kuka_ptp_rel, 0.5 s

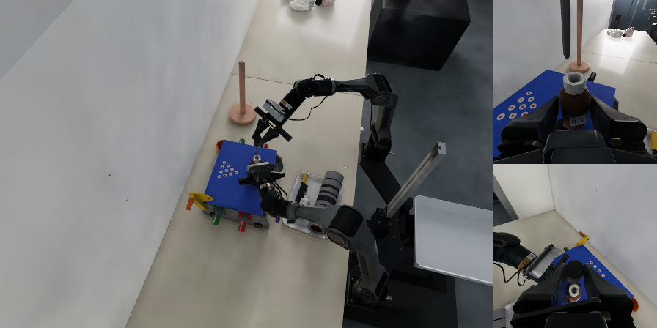R joints 19 102 -100 42 46 -52, 444 -25 336, 51 68 -53, 80 -59 0, 25. L joints -23 116 -74 76 -41 -54, 444 -19 182, 42 -84 -35, -90 -45 -1, 43. Camera 316 639 1234, 13 -52 -84, -97 -25 0

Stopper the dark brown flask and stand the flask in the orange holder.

R: PTP_REL {A1 -0.05, A2 0.02, A3 -0.18, A4 0.03, A5 0.05, A6 -0.04}
R: GRIP(0.0)
L: PTP_REL {A1 0.03, A2 0.16, A3 -0.20, A4 0.06, A5 -0.05, A6 -0.08}
L: GRIP(0.0)
